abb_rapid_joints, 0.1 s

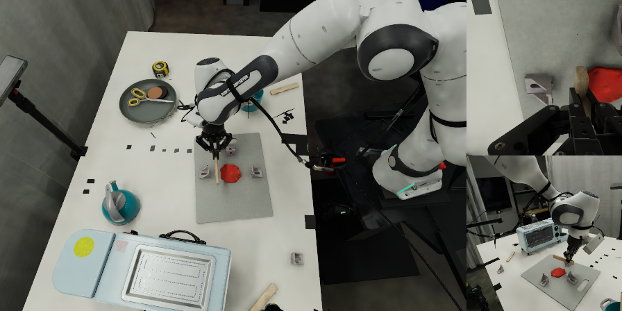R joints -19 39 1 -102 28 132 -129, 611 -128 79, 0 38 -93, -100 -1 0, 10. Camera 585 343 930, -4 -48 -88, -100 8 0
MoveAbsJ [-19.3,39.2,1.4,-101.5,27.9,131.7,-128.8], vmax, fine, tool0;
g_MoveTo 10.0;

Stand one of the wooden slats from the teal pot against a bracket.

MoveAbsJ [-19.6,42.8,1.7,-98.8,28.2,132.2,-129.3], vmax, fine, tool0;
g_MoveTo 0.3;
